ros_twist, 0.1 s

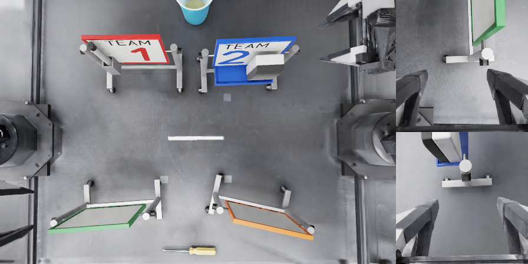R 181 -247 220, -2 56 -83, 100 2 -1, 56. L -128 300 232, -2 -50 -87, -100 -5 5, 56. Camera -7 -9 722, 4 0 -100, 0 -100 0

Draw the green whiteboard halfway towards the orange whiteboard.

right_twist: {linear: {x: 0.000, y: 0.000, z: 0.000}, angular: {x: 0.00, y: 0.00, z: 0.00}}
right_gripper: {position: 0.057}
left_twist: {linear: {x: -0.052, y: 0.003, z: -0.017}, angular: {x: -0.11, y: 0.02, z: 0.04}}
left_gripper: {position: 0.057}
